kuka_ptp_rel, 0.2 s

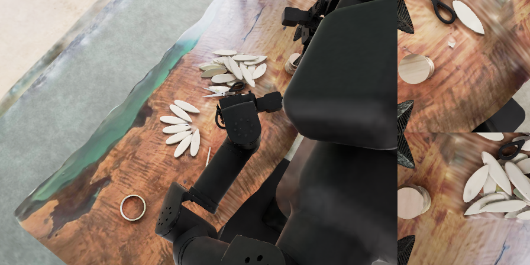R joints 45 -30 -24 -128 20 62 59, 150 -464 91, 13 6 -99, 43 -91 0, 95. L joints -33 12 -90 -108 -51 48 -85, 176 -107 91, -13 -13 -98, -71 71 0, 95. Camera 156 193 985, 14 -23 -96, -85 -53 0

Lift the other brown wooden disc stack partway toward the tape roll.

R: PTP_REL {A1 -0.06, A2 -0.07, A3 0.07, A4 0.06, A5 0.07, A6 0.08, A7 0.01}
R: GRIP(94.4)
L: PTP_REL {A1 0.01, A2 0.06, A3 0.02, A4 -0.03, A5 0.08, A6 -0.01, A7 0.04}
